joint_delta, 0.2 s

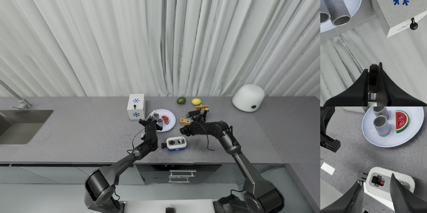R joints 20 79 -85 23 61 -4, 316 -95 225, 44 52 -73, 44 -84 -32, 29. L joints -44 93 -74 77 48 116, 425 96 199, 94 7 -32, 10 88 47, 9. Camera -64 31 822, 69 0 -73, -2 -100 -2

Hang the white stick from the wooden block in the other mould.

R530488465436480664501 L459490511501501498491
